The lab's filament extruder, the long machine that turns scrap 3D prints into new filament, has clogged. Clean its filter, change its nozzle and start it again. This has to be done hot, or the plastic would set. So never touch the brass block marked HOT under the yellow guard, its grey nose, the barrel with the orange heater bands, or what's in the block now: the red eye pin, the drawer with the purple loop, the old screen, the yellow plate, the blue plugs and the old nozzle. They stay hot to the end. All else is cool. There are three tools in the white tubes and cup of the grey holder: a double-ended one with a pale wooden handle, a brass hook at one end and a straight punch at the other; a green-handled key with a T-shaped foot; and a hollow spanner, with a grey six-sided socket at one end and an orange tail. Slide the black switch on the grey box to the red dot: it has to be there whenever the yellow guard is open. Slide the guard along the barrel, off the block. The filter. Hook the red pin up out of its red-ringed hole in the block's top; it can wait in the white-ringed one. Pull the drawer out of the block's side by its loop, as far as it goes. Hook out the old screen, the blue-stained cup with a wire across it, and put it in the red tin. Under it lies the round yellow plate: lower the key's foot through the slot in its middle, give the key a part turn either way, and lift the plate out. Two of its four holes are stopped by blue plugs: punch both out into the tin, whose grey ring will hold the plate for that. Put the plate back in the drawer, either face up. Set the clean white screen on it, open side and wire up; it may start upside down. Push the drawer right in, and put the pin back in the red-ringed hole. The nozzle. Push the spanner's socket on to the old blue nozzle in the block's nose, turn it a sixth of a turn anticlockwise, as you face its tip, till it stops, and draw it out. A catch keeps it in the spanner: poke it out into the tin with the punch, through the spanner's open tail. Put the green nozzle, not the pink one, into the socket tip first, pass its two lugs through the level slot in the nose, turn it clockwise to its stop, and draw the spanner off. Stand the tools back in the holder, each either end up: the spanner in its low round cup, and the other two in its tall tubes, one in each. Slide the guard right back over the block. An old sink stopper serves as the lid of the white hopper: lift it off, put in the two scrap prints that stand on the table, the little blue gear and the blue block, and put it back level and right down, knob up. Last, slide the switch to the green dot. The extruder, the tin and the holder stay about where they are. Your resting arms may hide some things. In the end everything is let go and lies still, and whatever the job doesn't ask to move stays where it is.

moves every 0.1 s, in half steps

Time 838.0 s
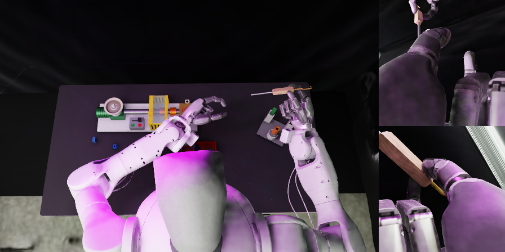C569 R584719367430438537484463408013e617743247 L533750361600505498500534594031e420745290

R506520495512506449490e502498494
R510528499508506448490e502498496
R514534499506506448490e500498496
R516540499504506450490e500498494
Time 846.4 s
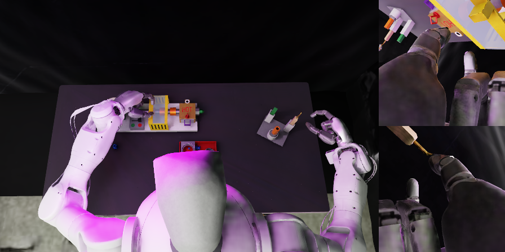C569 R619768360426545550446503416028e617743242 L461775373555584501499499600032e402742273

L448514498499496516500e491496489
L480506498e496498496
L496502500
hold
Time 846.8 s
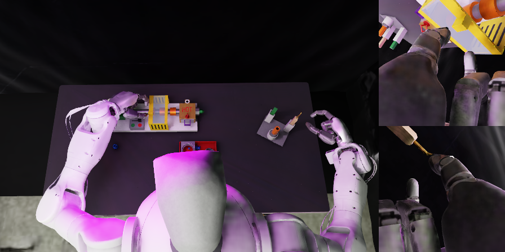C569 R619768360426545550446503416028e617743242 L457776372551586502497499600032e401742271

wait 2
L504506500500500500495
L506512500498500500495
L510520501
L512522501
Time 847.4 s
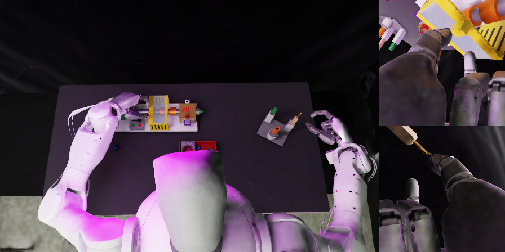C569 R619768360426545550446503416028e617743242 L458779373551586501497500600029e402743272

L514522499
L514522499500500498500
L512520499
L510516499
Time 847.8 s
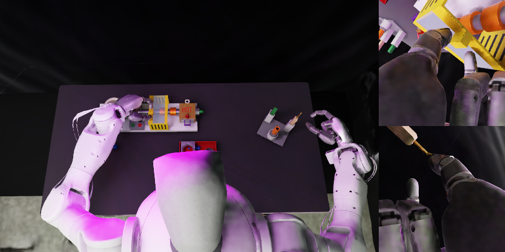C569 R619768360426545550446503416028e617743242 L461783373552586501497500600029e403745272

L506510500
L504506500
L502502500500502500480
L502500500500502500480
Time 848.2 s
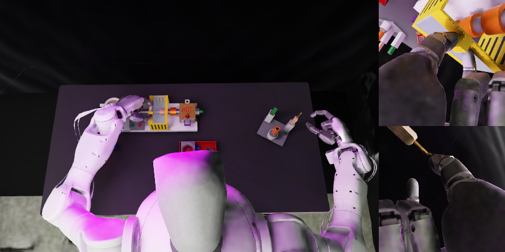C569 R619768360426545550446503416028e617743242 L461785372552586501498500600013e404745272

L500500500500500500494
hold
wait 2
L508500503
L516500501
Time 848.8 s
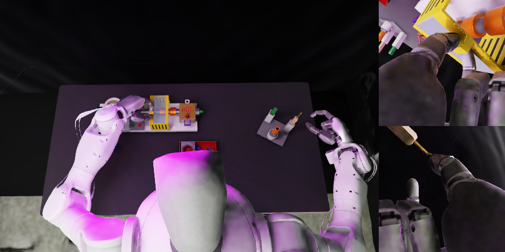C569 R619768360426545550446503416028e617743242 L463785372552585501498500600011e404746273

L522500502
L524500502
L526500502
L526500502
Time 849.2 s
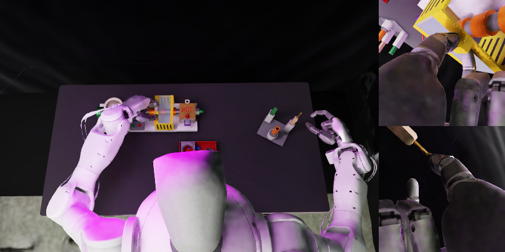C569 R619768360426545550446503416028e617743242 L468785372552585501498500600011e406747274

L526500502
L524500502
L524500502
L526500502
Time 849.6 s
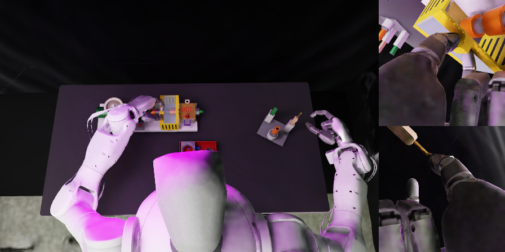C569 R619768360426545550446503416028e617743242 L474785372552585501498500600011e409748275

L526500502
L526500502
L524500502
L524500502
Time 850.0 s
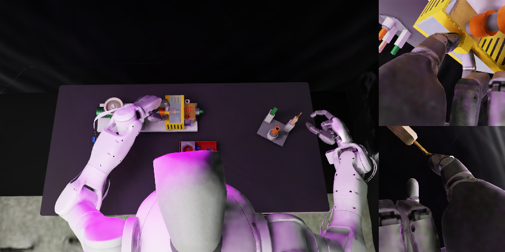C569 R619768360426545550446503416028e617743242 L479785372552585501498500600011e411750276

L526500502
L526500502
L524500502
L524500502
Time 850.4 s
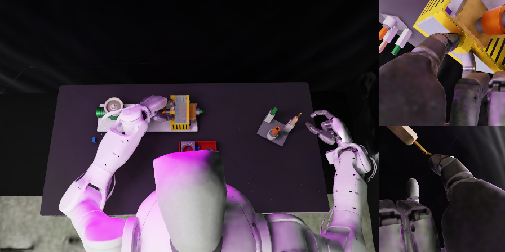C569 R619768360426545550446503416028e617743242 L485785373552585501498500600011e414751278

L526500502
L526500502
L524500502
L524500502
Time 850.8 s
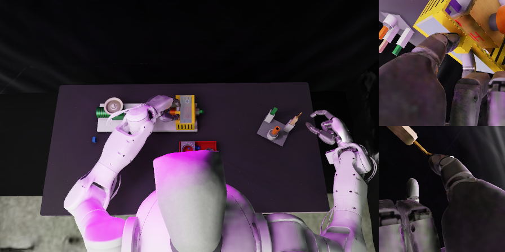C569 R619768360426545550446503416028e617743242 L491785373552585501498500600011e417752279

L514500503
L510500503
L512500503
L510500503
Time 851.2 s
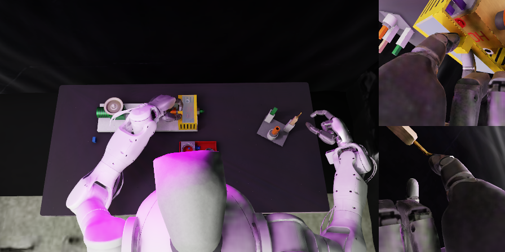C569 R619768360426545550446503416028e617743242 L492785373552586501498500600011e419753280

L500500500
hold
L488500499
L490500499
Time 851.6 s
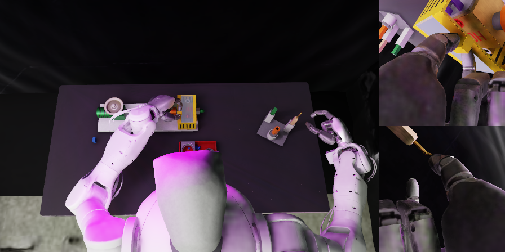C569 R619768360426545550446503416028e617743242 L491785373552586501498500600011e418752280

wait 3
L502500498
L504500498
L506500498
L508500499
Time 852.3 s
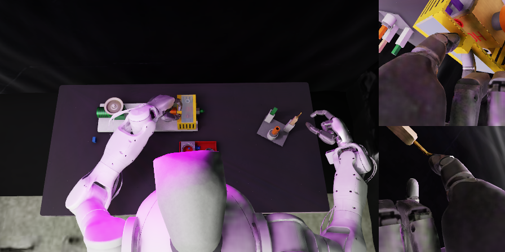C569 R619768360426545550446503416028e617743242 L492785373552586501498500600011e418752280

L508500499
L508500499
L508500499
L506500498
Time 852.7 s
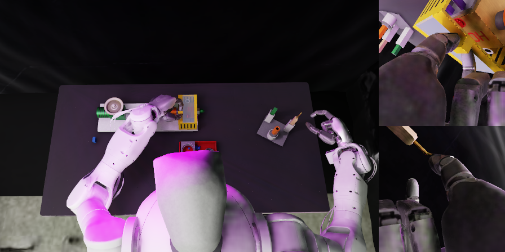C569 R619768360426545550446503416028e617743242 L493785373552586501498500600011e419753280

L504500498
L504500498
L504500498
L504500498
L504500498
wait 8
L504500498500500500515
L504500498500500500515
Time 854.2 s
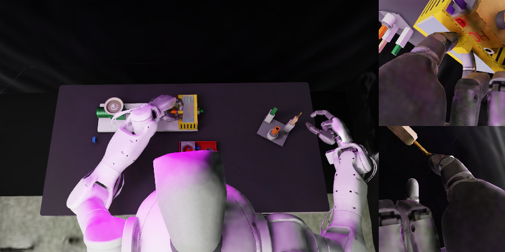C569 R619768360426545550446503416028e617743242 L493785373552586501498500600017e419753280

L502500498500500500508
hold
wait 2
L500492502
L498484502
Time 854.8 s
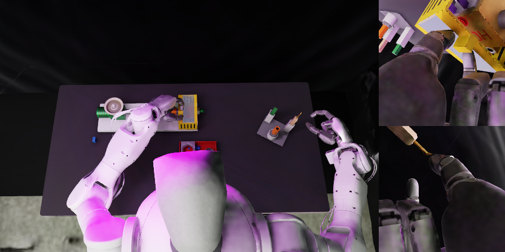C569 R619768360426545550446503416028e617743242 L493784373552586501498500600021e419753280

L498478500
L498474500
L498472500
L498480500
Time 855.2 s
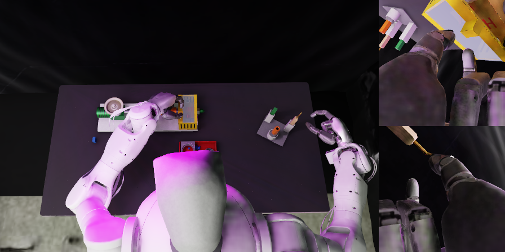C569 R619768360426545550446503416028e617743242 L493778373552586501497500600021e418752281

L498484502
L498484502
L498490500
hold
